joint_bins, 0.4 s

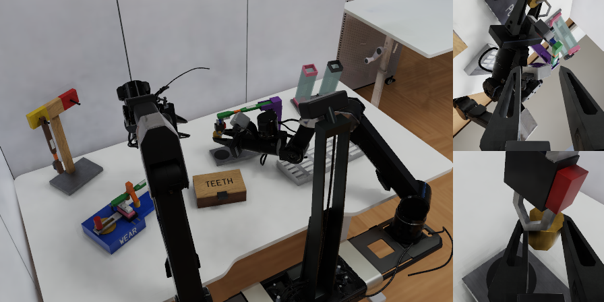R joints 37 134 -62 -66 -2 -14, 464 17 68, 81 57 -13, 58 -78 23, 28. L joints -8 112 -104 45 -44 -81, 401 151 187, 30 -75 -59, 73 -23 65, 35. Camera -504 504 922, 68 -36 -65, -48 -88 -1

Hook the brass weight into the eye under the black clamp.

129 121 137 131 131 132 40 128 128 128 128 128 128 96
